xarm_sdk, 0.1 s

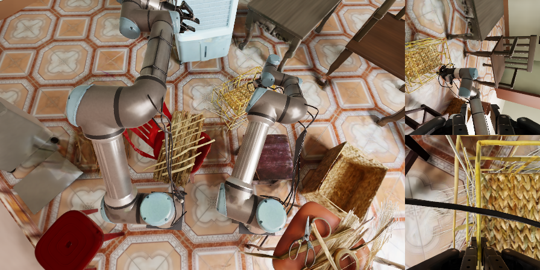R 801 -312 253, -14 4 -99, 82 57 -10, 7. L 769 124 818, 12 -86 -49, 18 -47 87, 37. Camera -22 58 1471, 38 0 -93, 6 -100 2
right.set_servo_cartesian([801.4, -311.8, 253.5, -174.4, -6.6, 124.2])
right.set_gripper_position(71)
left.set_servo_cartesian([768.9, 123.7, 818.1, 119.6, 5.9, 11.0])
left.set_gripper_position(356)

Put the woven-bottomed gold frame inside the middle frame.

right.set_servo_cartesian([800.4, -311.6, 229.5, -174.5, -6.5, 124.3])
right.set_gripper_position(1)
left.set_servo_cartesian([768.8, 123.8, 818.1, 119.6, 5.9, 11.0])
left.set_gripper_position(349)
